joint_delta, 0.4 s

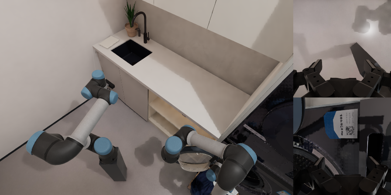R joints -319 -37 116 -3 17 15, -7 -751 709, 58 -76 -29, 17 -23 96, 85. L joints -204 -116 116 -89 -89 17, 326 255 1067, -2 2 -100, -66 -75 0, 85. Camera -414 -53 2114, 59 -1 -81, -1 -100 0

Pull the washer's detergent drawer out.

R452512524520502441499
